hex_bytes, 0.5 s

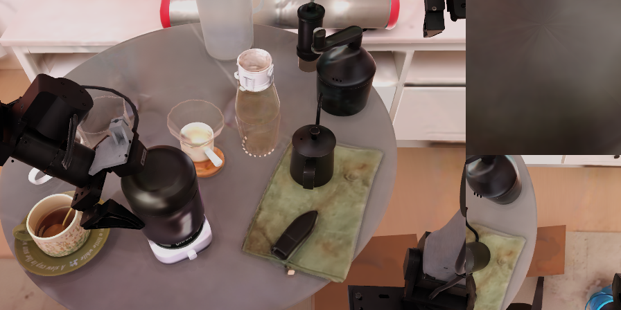R 276 380 510, 1 89 46, 100 2 -5, 98. L -193 559 391, 68 74 -3, -3 -1 -100, 96. Camera 684, -7 77 63, 100 9 0

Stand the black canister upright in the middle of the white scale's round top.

80080080080080080000078880088A80380A8034D3
